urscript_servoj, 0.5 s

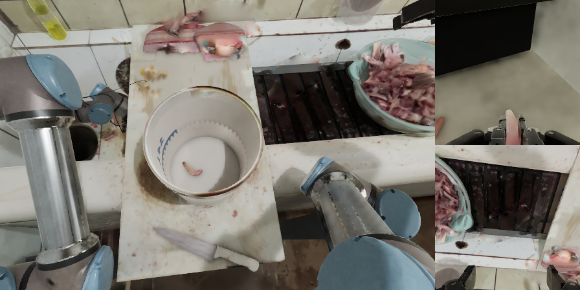R joints 45 -127 110 -94 -70 -42, 372 -494 424, 48 0 -88, -2 100 -1, 87. L joints -89 -155 -91 -53 50 -47, 540 145 -240, -36 -64 -68, -86 50 -2, 17. Camera 30 12 758, 36 -12 -92, -19 -98 5
servoj([0.7883, -2.2201, 1.9171, -1.6331, -1.2260, -0.7279]) # right
rq_move(1) # right
servoj([-1.5563, -2.7046, -1.5851, -0.9221, 0.8789, -0.8233]) # left
rq_move(207) # left

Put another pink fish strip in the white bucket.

servoj([-1.5535, -2.6978, -1.5860, -0.9258, 0.8811, -0.8219]) # left
rq_move(208) # left
